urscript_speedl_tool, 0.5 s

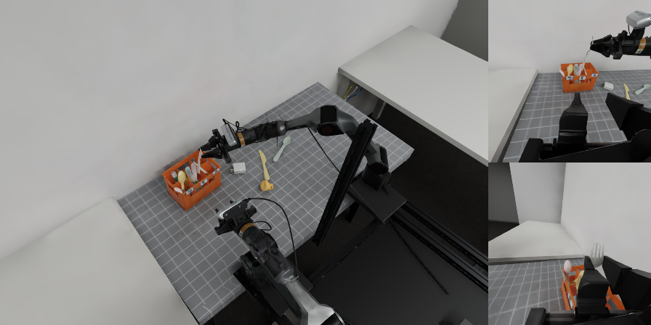R -145 933 767, -92 7 -39, -40 -13 91, 24. L -59 959 552, -51 38 77, 84 0 55, 46. Camera 1197, 0 79 61, 100 0 0

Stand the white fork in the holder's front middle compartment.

speedl(in_tool([-0.116, 0.000, 0.019, 0.00, 0.00, 0.00]), a=5) # right
rq_move(255) # right
speedl(in_tool([0.000, 0.000, 0.000, 0.00, 0.00, 0.00]), a=5) # left
rq_move(136) # left
